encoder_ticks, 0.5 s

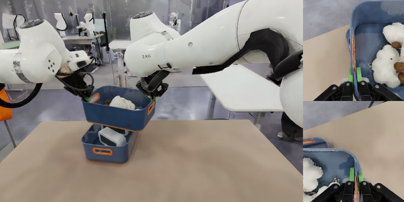R joints 38 22 -4 -81 -14 114 59, 624 -33 231, 32 -10 -94, -30 -95 0, 4. L joints -4 -4 -10 -122 -6 147 11, 625 248 234, 47 -16 -87, -32 -95 0, 4. Camera -83 -17 554, 91 -1 -42, -1 -100 0
2483,2303,2005,1127,1885,3345,2721,4,2003,1999,1939,660,1979,3718,2177,4

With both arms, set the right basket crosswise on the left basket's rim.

2460,2437,2035,1253,1904,3392,2572,0,2039,1957,1924,534,2098,3801,1952,0
